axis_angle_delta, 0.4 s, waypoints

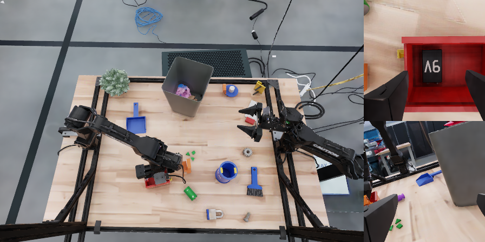R 73 -226 173, 19 98 -8, 94 -21 -25, 80. L -148 114 66, -24 -6 -97, -25 97 0, 53. Camera -312 22 1031, 40 0 -92, 2 -100 0

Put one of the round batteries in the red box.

right position: 0.0 0.0 0.0
left position: 0.3 0.1 3.3; rotation: 0.92 -0.39 0.04 0.2; gripper: 8.0
